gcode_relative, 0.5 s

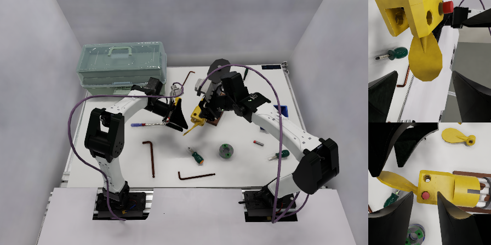R 303 -33 218, 32 75 -58, 92 -38 2, 34. L 266 43 159, -25 -89 -38, -36 -27 89, 81. Camera -167 25 946, 50 2 -87, -1 -100 -2

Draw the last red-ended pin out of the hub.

T1 G91 G1 X-0.7 Y-0.1 Z-16.5 A0.6 B-0.5 C3.2 S34.2
T2 G91 G1 X-5.4 Y-19.2 Z-13.2 A1.8 B2.9 C1.0 S81.4
